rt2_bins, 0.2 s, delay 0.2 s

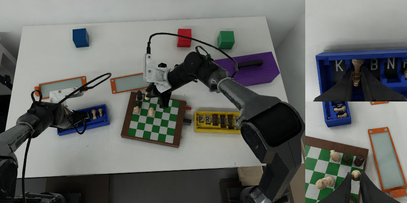R 332 -1 90, 4 58 -81, 100 -3 2, 11. L 266 270 19, 20 3 -98, 15 -99 0, 12. Camera 0 -1 853, 37 -1 -93, -3 -100 0

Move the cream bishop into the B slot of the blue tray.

0 128 129 124 126 131 129 255 129 127 144 127 118 128 255
